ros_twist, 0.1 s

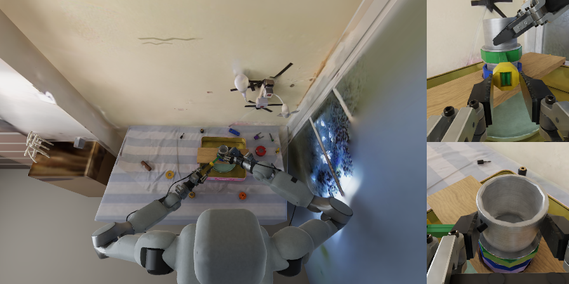R 522 -15 151, 59 61 -53, 72 -69 0, 56. L 440 61 124, 71 -70 -3, -70 -71 0, 26. Camera 36 25 1293, 43 1 -90, 0 -100 -1

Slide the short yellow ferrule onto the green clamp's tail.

right_twist: {linear: {x: 0.000, y: 0.000, z: 0.000}, angular: {x: 0.00, y: 0.00, z: 0.00}}
right_gripper: {position: 0.041}
left_twist: {linear: {x: 0.018, y: -0.015, z: 0.000}, angular: {x: 0.00, y: 0.00, z: 0.00}}
left_gripper: {position: 0.012}
